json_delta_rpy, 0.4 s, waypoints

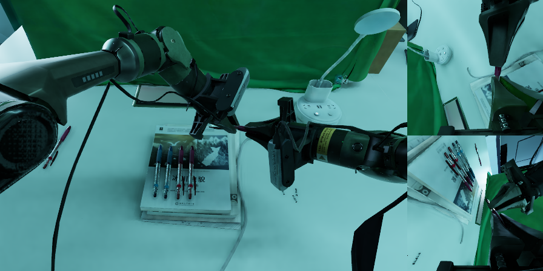R 361 -55 157, 58 72 -39, 37 20 91, 10. L 387 -16 144, 5 -63 -77, -82 42 -39, 8. Camera 5 53 518, 68 -2 -73, 2 -100 4

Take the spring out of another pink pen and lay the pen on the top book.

{"right": {"position": {"x": -21.1, "y": -28.1, "z": 13.5}, "rotation": {"roll": -2.1, "pitch": -2.0, "yaw": 1.0}, "grip": 0.00}, "left": {"position": {"x": -1.5, "y": -1.8, "z": 0.1}, "rotation": {"roll": -0.2, "pitch": 0.1, "yaw": 0.0}, "grip": 0.00}}
